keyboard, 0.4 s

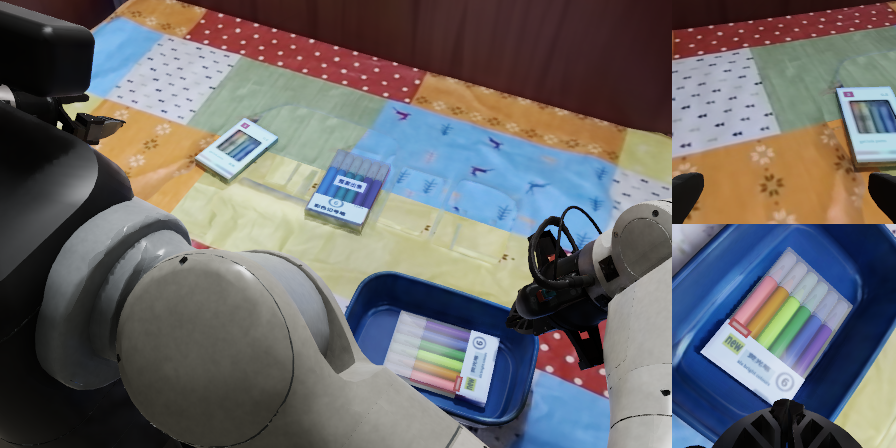R 212 690 398, -36 91 20, -29 -31 91, 0. L -354 698 759, 54 58 61, 75 0 -66, 82. Camera 830, 0 79 62, 100 0 0

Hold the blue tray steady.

R> f1 s8 k1 q5 l3
